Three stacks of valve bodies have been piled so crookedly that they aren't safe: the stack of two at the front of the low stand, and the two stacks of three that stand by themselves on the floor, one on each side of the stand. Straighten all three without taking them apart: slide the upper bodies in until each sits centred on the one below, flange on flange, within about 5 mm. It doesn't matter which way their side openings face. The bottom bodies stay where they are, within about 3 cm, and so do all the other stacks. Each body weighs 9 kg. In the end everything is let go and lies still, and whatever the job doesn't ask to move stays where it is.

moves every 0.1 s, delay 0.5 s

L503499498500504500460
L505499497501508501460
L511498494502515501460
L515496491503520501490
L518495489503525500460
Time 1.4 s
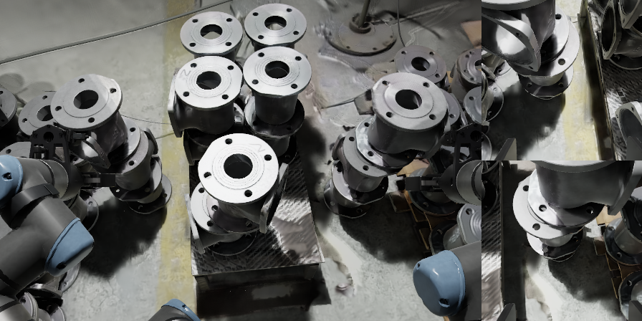C559 R595687343501589545600500499087 L411686347501588548600499500087

L520495488503528500460
L521494487503530499460
L522494487504531499460
L523494486504531498468
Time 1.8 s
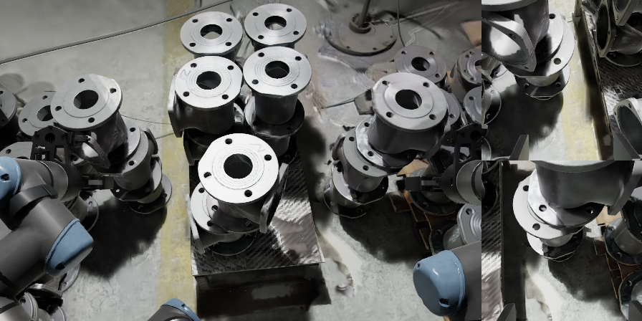C559 R595687343501589545600500499087 L412686347504588548600499493063

L523494486504532498484
L523494486504532498492
L522494486503532498493
L522494486503532498500
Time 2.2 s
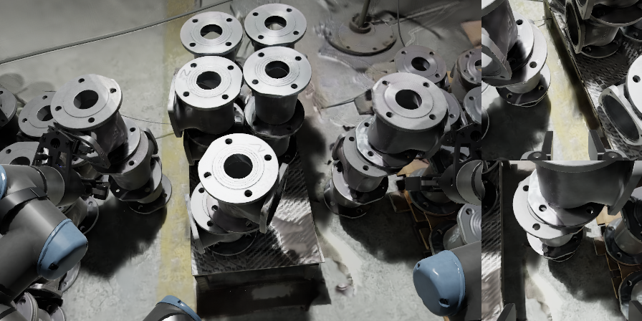C559 R595687343501589545600500499087 L417685344514587548596500471024

L522494486503531497500
L522494486503531497500
L522494486503531497500
L519495488502527497500
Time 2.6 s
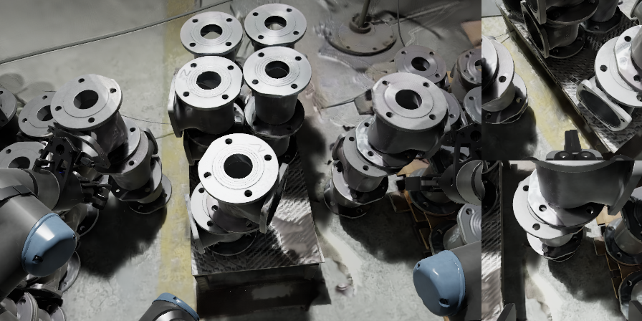C559 R595687343501589545600500499087 L423684340530585544583500444000

L517496489502524498500
L511497492501516498500
L507498495501510499500
L504499497500506499500
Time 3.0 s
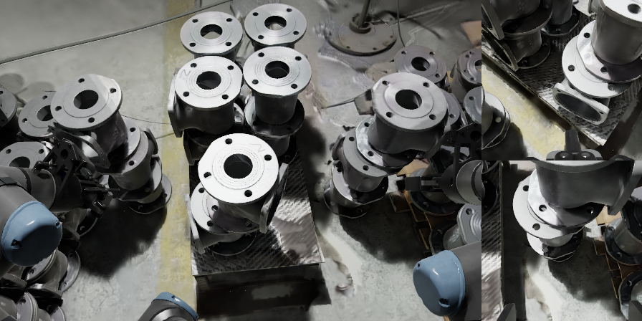C559 R595687343501589545600500499087 L429683337542583536566500425000

L502499499
hold
hold
hold
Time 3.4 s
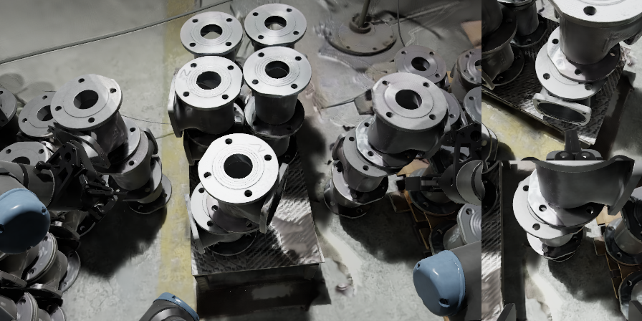C559 R595687343501589545600500499087 L432682335549582530552500415000

hold
hold
hold
L510499503499499504500
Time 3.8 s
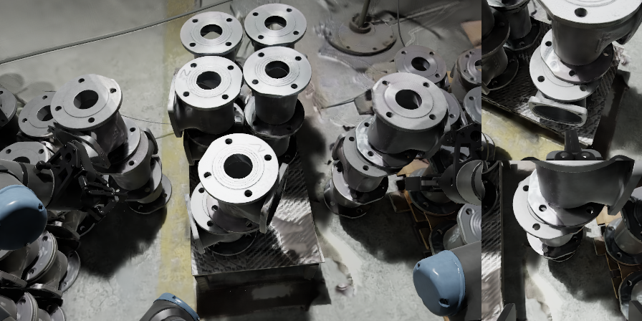C559 R595687343501589545600500499087 L433682335550582528549500413000

L520498507497499507500
L538496514494499513500
L554494519492500517500
L568492524490500521500
L577490527489500524500
L582489529488500525500
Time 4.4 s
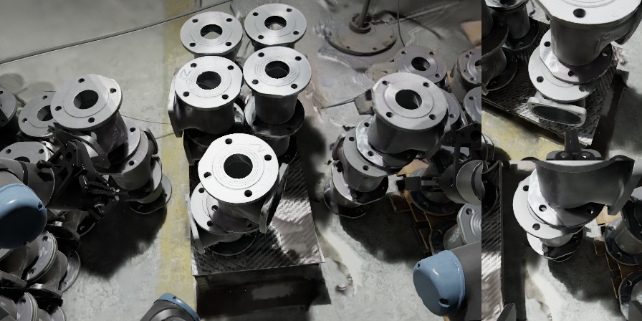C559 R595687343501589545600500499087 L434682335550582527549500413000

L585489530488499526500
L587491531489499526500
L588493532489499526500
L586501532491500522500
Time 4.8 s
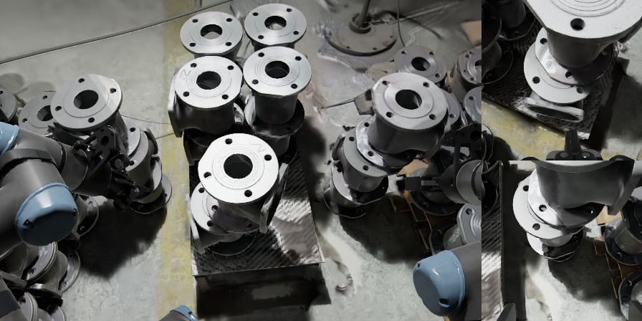C559 R595687343501589545600500499087 L445681339539590520548499412000

L584509532492500519500
L571517528494500514500
L559522524496500509500
L540518517498500505500
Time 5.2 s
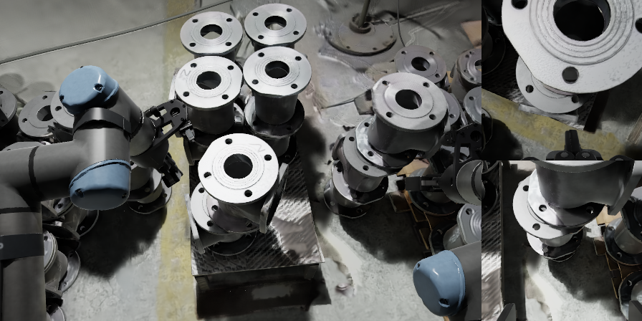C559 R595687343501589545600500499087 L464678346519598509548498413000

L525513510
L513508506
L506504503
L503502502
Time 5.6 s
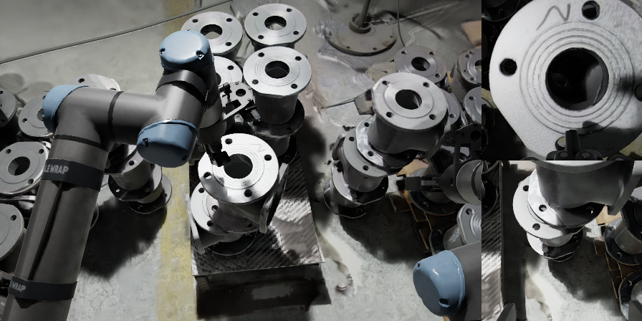C559 R595687343501589545600500499087 L485680356502600501549500413000

hold
hold
hold
hold
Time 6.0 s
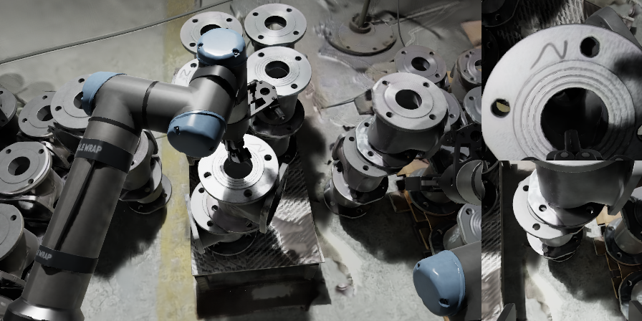C559 R595687343501589545600500499087 L490683358500600500549500413000

hold
L499504499
L499509498
L499516498
L499522497
L499526497
L499529497
L497528498
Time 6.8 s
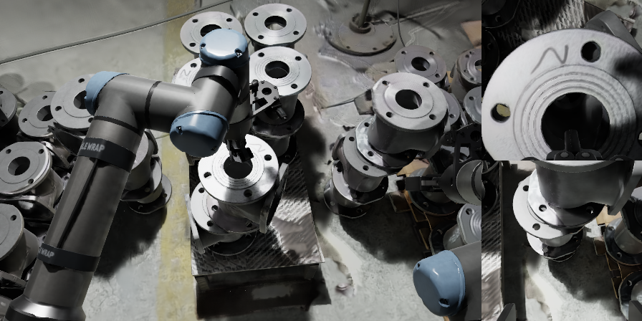C559 R595687343501589545600500499087 L491684359500600500549500413000

L495527498
L493521499
L491516500
L490510500
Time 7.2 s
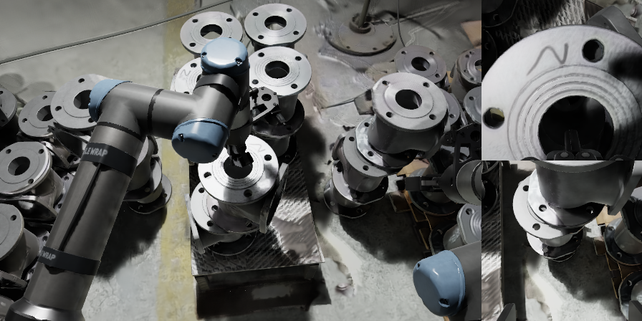C559 R595687343501589545600500499087 L491689358500600500549500413000

L490505500
L490501500
L490499500
L490498499
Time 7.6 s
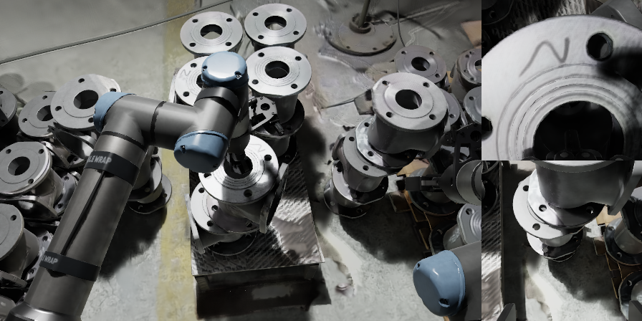C559 R595687343501589545600500499087 L490695358500600500549500413000

L490498499
L488497500
L488497500
L488497500
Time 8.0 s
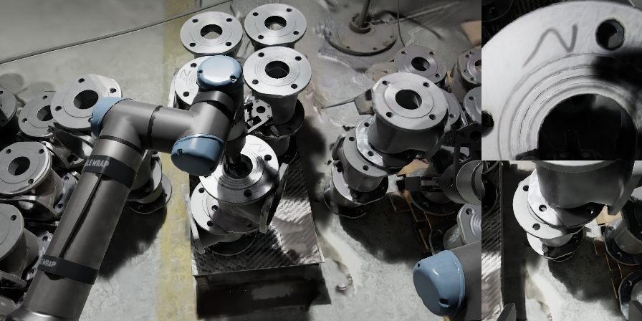C559 R595687343501589545600500499087 L488697358500600500549500413000

L488497500
L487497500
L487497500
L487497500
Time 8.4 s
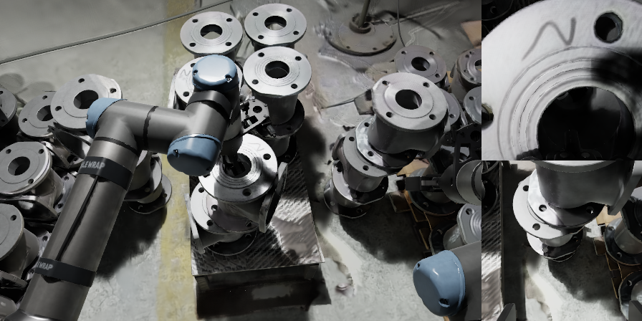C559 R595687343501589545600500499087 L486696358501600500548500412000

L487497499
L487497499
L487497499
L488497500
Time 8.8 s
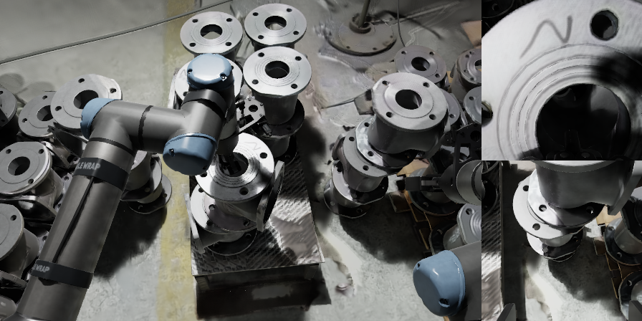C559 R595687343501589545600500499087 L484695358501600500548500412000

L488497500
L488497500
L487497500
L487497499
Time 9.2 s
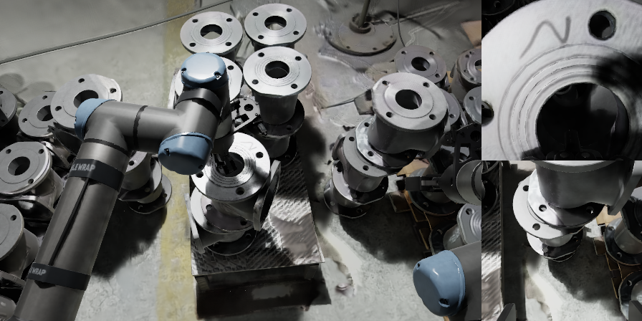C559 R595687343501589545600500499087 L482695358501600500548500412000

L487497499
L489497499
L490498499
L492499499
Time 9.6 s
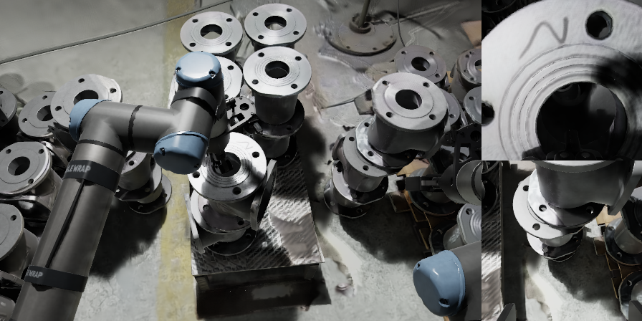C559 R595687343501589545600500499087 L480694358501600500548500412000

L494499499
L499500499
L505500498
L505500499
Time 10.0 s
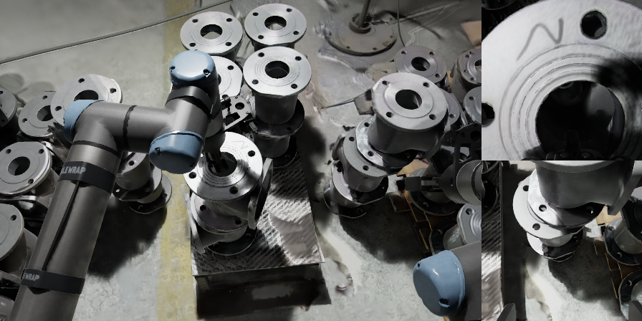C559 R595687343501589545600500499087 L478693358501600500548500412000

L504500499
L503500500
L502500499
hold
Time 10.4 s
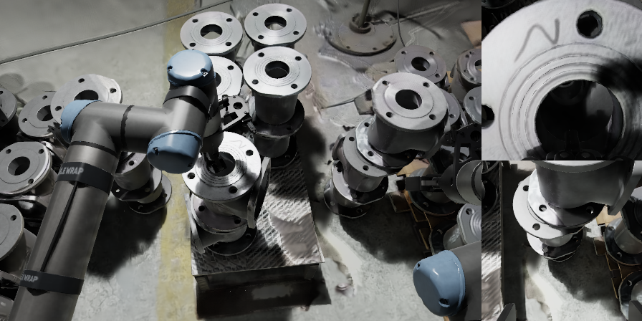C559 R595687343501589545600500499087 L477693358501600500548500413000

hold
hold
hold
L500502500
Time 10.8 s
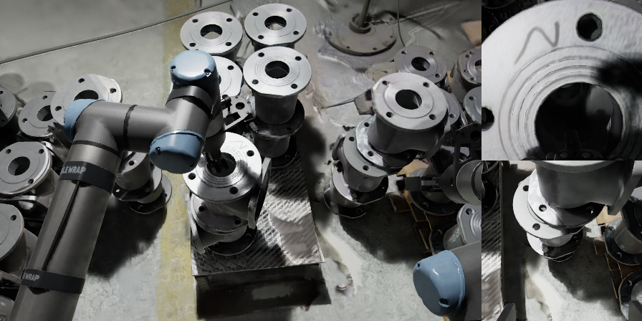C559 R595687343501589545600500499087 L478693358500600500549500413000

L501504500
L501506501
L502508501
L500508500
L499508500
L496505499
L495502499
L493500498
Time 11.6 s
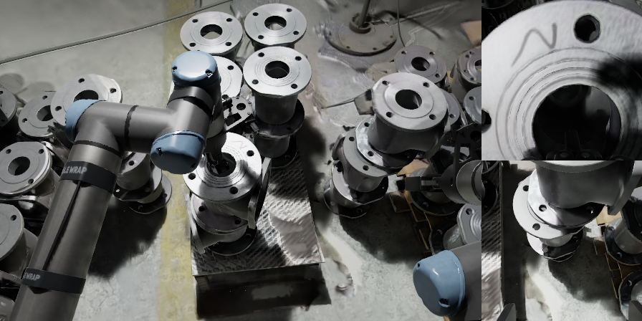C559 R595687343501589545600500499087 L479694358500600500549500413000

L492498498
L491498498
L491497498
L491497498
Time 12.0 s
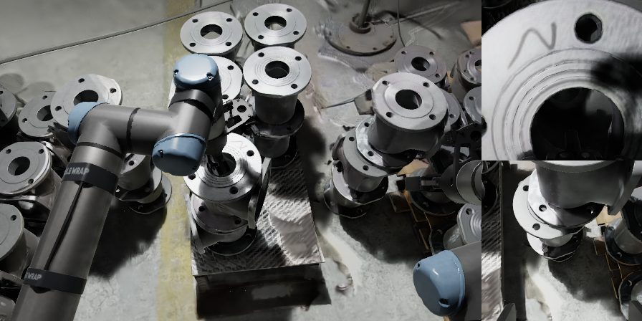C559 R595687343501589545600500499087 L478695357500600500549500413000

L491498498
L493499498
L495499498
L499500499
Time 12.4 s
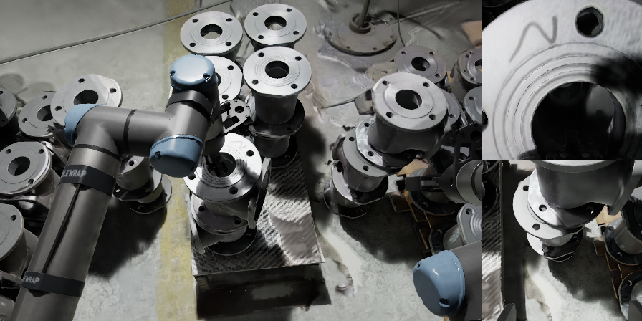C559 R595687343501589545600500499087 L477695357500600500548500413000

L503500500
L507500501
L510500502
L510500502
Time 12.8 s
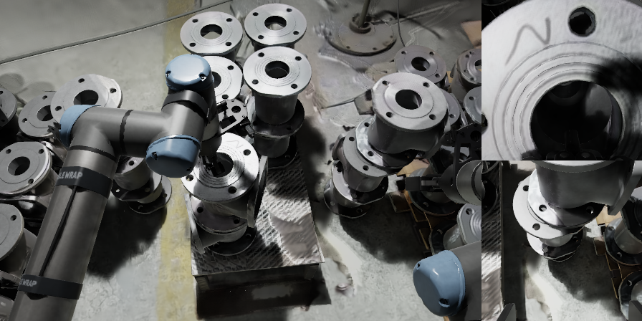C559 R595687343501589545600500499087 L476695357500600500548500412000

L507500502
L504500501
L502500501
hold
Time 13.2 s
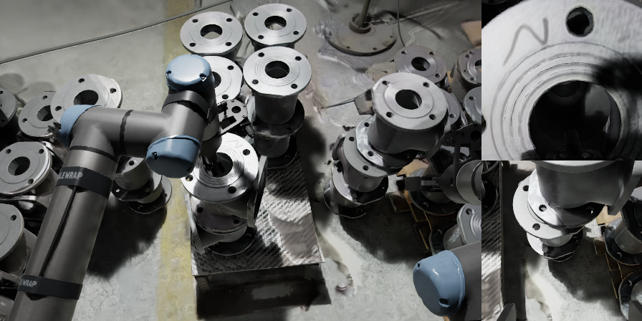C559 R595687343501589545600500499087 L477694357500600500549500413000

hold
hold
hold
L498488500
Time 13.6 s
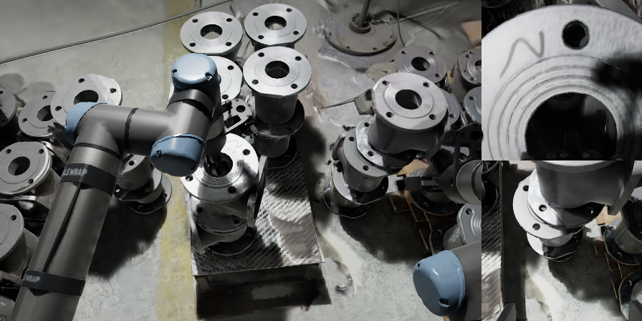C559 R595687343501589545600500499087 L478694357500600500549500413000

L497476499
L491456495500500499500
L485439492501500498500
L469442483504500491500
L455450475507500485500
L442469468511500480500
L435487464513500476500
L432501461514500474500
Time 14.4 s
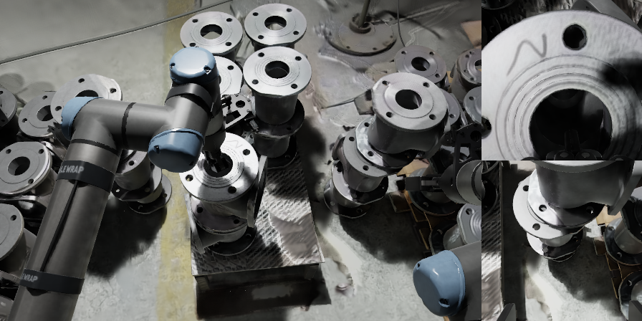C559 R595687343501589545600500499087 L478689357500600500549500413000

L431508461515500473500
L431512461515500473500
L432513462515499473500
L441512467514499476500
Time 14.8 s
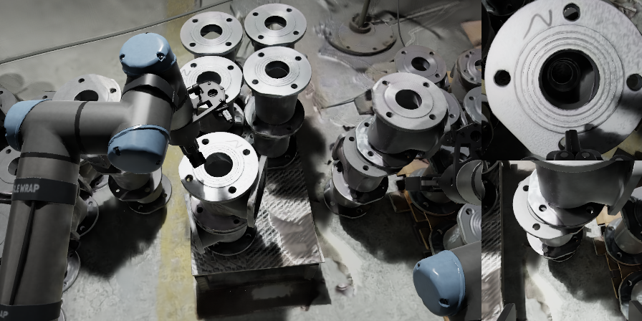C559 R595687343501589545600500499087 L466676351513599506549499413000

L450510473512499479500
L466506482509499485500
L479504489506499490500
L489502494504499494500
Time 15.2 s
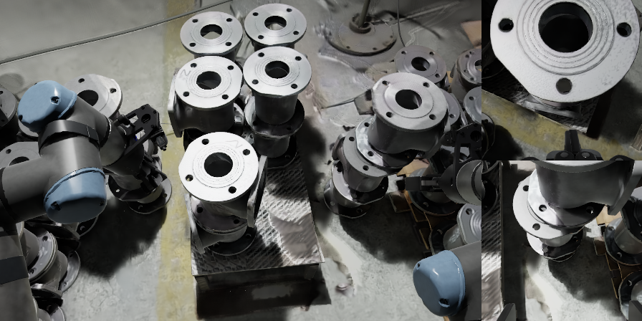C559 R595687343501589545600500499087 L449678341534592518548499412000

L495501497502499497500
L498501498
hold
hold
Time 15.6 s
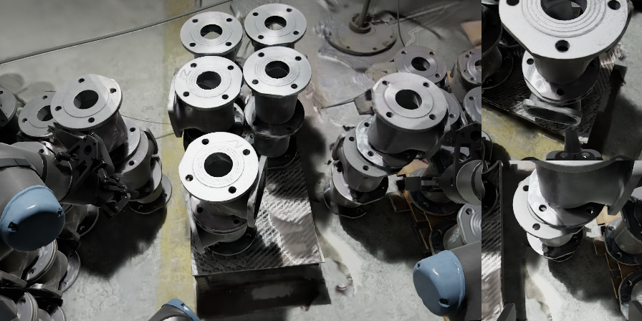C559 R595687343501589545600500499087 L438681334548584526548499413000

hold
hold
hold
hold
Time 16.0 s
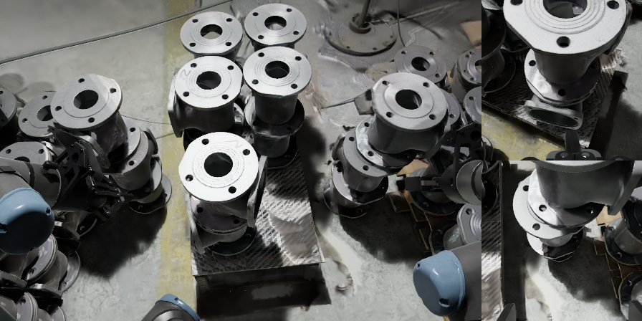C559 R595687343501589545600500499087 L436681334550582528549500413000

R497509502501502500460 L499506505500497501500
R493517503502503500460 L498513510499493501500
R486534507505506500460 L495525520499486502500
R480548509507508500490 L492536528498480503500
R476560511508511500460 L490544534497476504500
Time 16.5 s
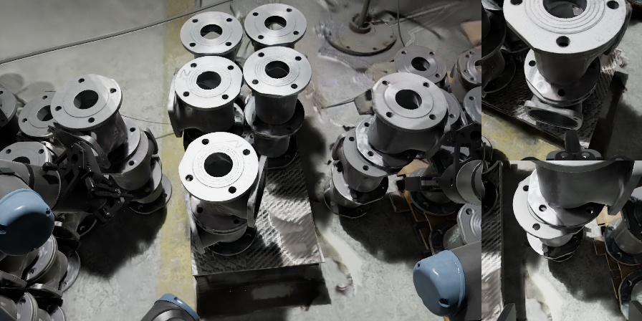C559 R595687343501589545600500499087 L436681333550582528549500413000

R472568513509512499460 L489550538497472504500
R471573514510513499460 L488553540497471504500
R470575514510513498460 L488555541497470504500
R469576514511513498461 L488558540497469503500
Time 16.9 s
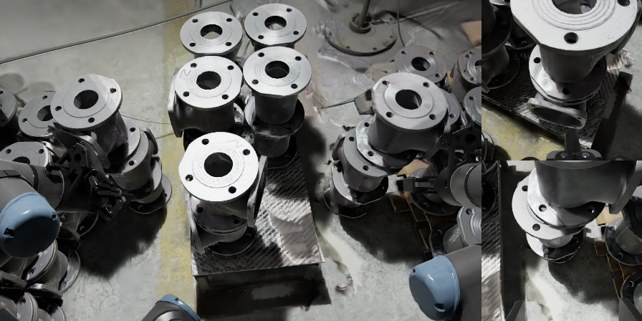C559 R594691344502588547600500496068 L436684335548583530554500416000

R469577514511514498475 L488561539497469503500
R469577514511514497488 L489566537498469501500
R469577514511514497493 L489571535499468501500
R469577514511514497500 L490576532501468500500
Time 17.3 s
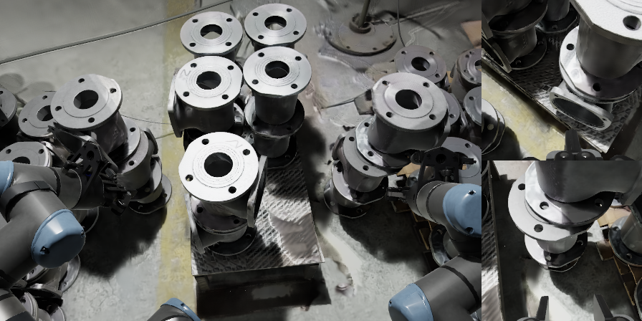C559 R588706346507585552599500487032 L433695344537585537571500430000

R469577514510513496500 L491581529503468499500
R470577514510513496500 L492586526505469499500
R471577514510513496500 L493589523506469498500
R474577517509512496500 L493592521508470498500
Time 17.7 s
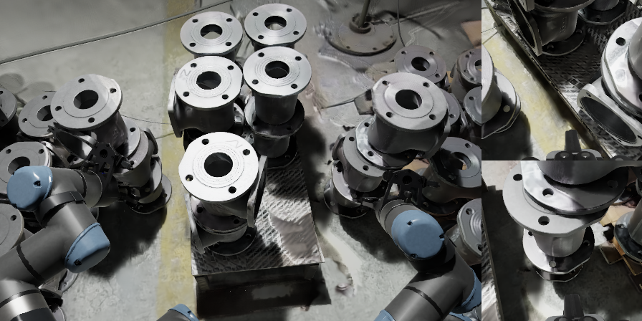C559 R580725350515580558597500475001 L429710354525587543587500450000

R477578520509512496500 L494593519509471499500
R484577525508511496500 L494593520510472499500
R489577529507510496500 L494592521511473500500
R497576534506508497500 L493591524512474500500
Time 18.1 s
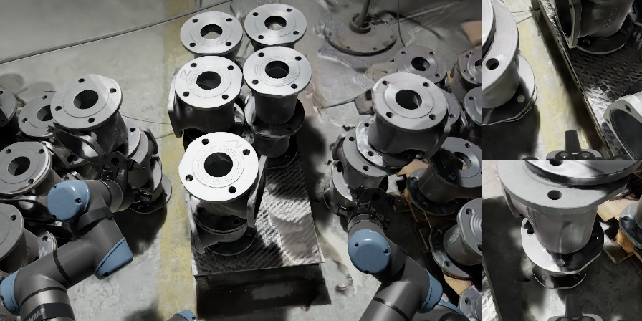C559 R571746354525573563593500463000 L426732362511586551598500478000

R503574539505506497500 L492590527513475501500
R510569542503504498500 L492588532515477502500
R515564544502503499500 L491587536516479503500
R516553539 L492576534516483503500
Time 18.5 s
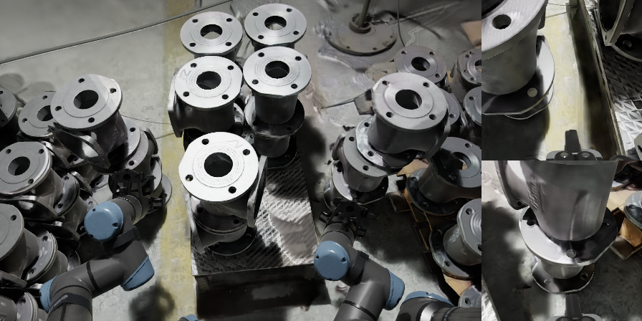C559 R565764359534568565589500454000 L424755368499581558600500502000

R515543533 L493565531515486503500
R512532525 L495550524511490503500
R510524520 L496538518509493502500
R506516513 L497524512505495501500
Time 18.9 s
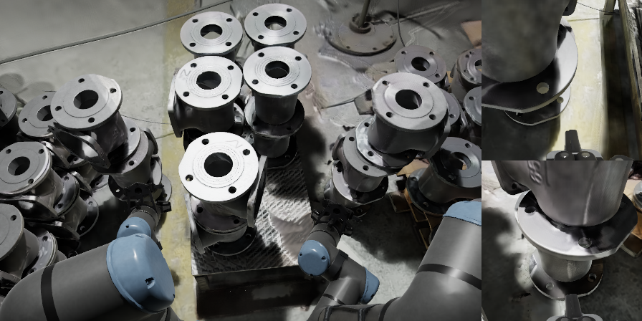C559 R565779367538565566587500450000 L422773374487576564598500519000

R504510508 L498515507503497501500
R502505504 L499508504
R501503502 L499504502
L499502501
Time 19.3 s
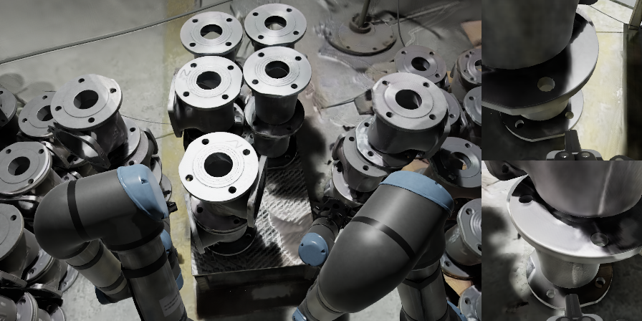C559 R569790376539564566586500449000 L420789382477567570595500532000

hold
hold
hold
hold
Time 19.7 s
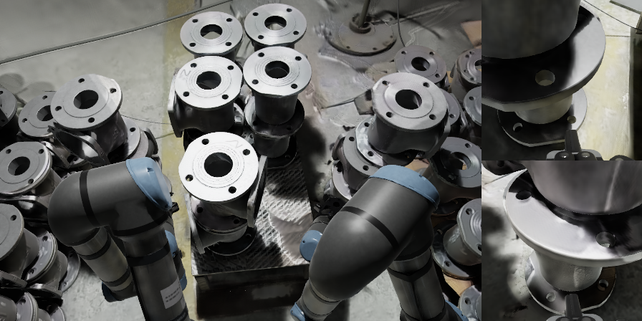C559 R570793378539564566586500449000 L420793384474565572594500534000

hold
R503500502 L496500501
R507500503 L492501503
R507500503 L492501503
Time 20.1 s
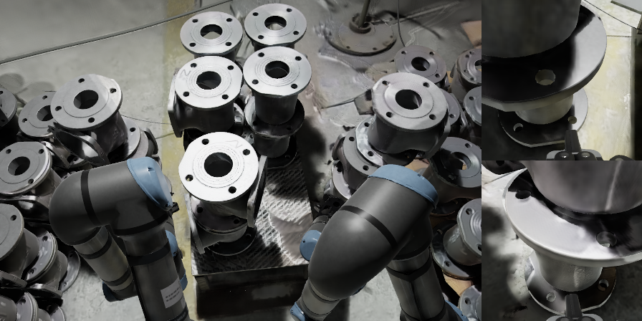C559 R570794378539564566586500449000 L419794384473565572594500535000

R508500504 L489501503
R509500504 L489502503
R510500505 L488502503
R510500505 L488502503
R509500505 L488501503
R509500504 L489501503
R508500504 L490501503
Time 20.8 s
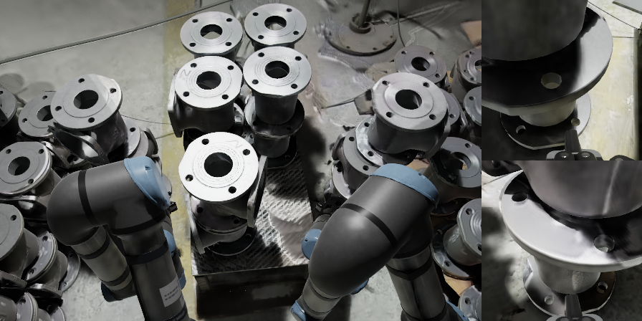C559 R572794379539564566586500449000 L417794385473564572594500535000

R507500504 L491501503
R506500503 L492501503
R505500503 L492501503
R505500503 L494501503
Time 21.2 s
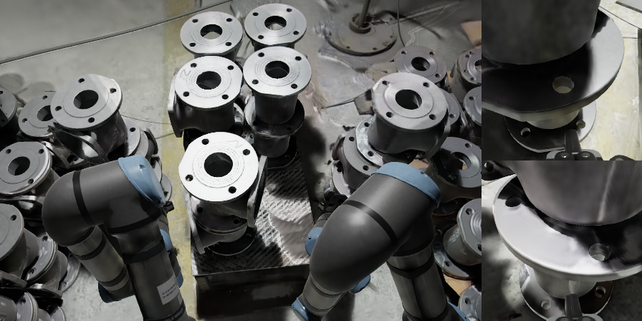C559 R574794381539564566586500449000 L415794385473565572594500535000

R504500503 L495501503
R503500503 L496501503
R503500503 L496501503
R502500502 L497501503
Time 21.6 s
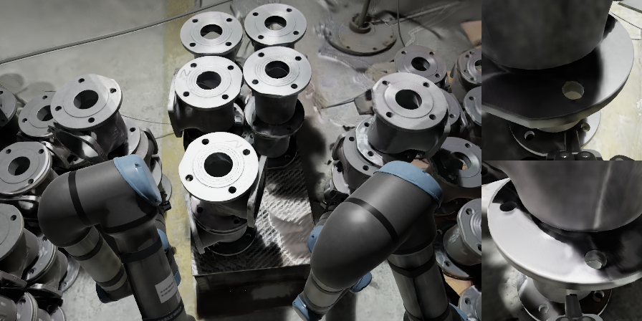C559 R575794381539564566586500449000 L412794386473564572594500535000

R502500502 L498500502
R501499502 L498499502
R501498502 L498498502
R500497503 L498498502
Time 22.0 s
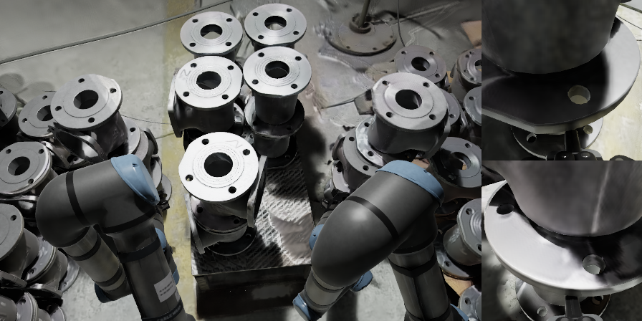C559 R576794382539564566586500449000 L411794387473564572594500535000

R500497503 L497497502
R500496503 L497496502
R500496503 L497496502
R501495503 L497496502
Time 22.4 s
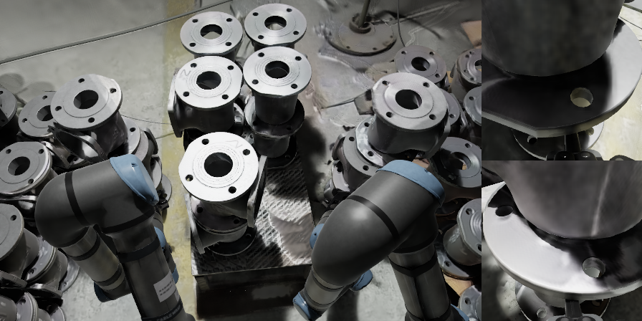C559 R577794383539565566586500449000 L411795387473565571594500535000

R501495503 L497496502
R501495503 L497495503
R501495503 L497495503
R501495503 L497494503
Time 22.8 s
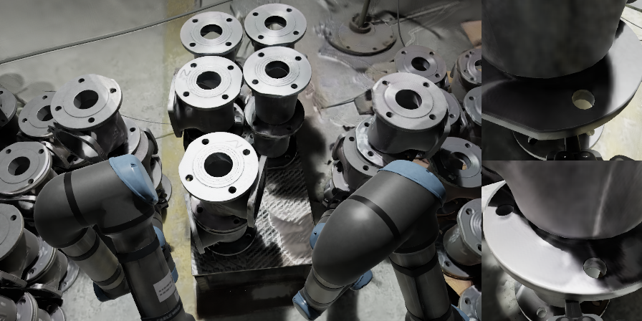C559 R577794383539565565586500449000 L410795387473565571594500535000

R501495503 L497494503
R501495503 L497494503
R501495503 L497494503
R501495503 L497494503
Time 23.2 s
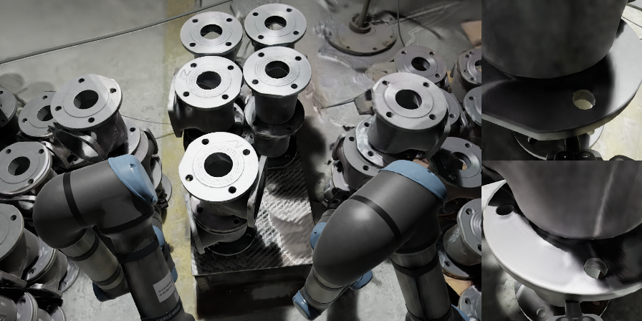C559 R577794383539565565586499449000 L410795387474565571594500534000

R501495503 L497494503
R501495503 L497494503
R501495503 L497494503
R501495503 L497494503
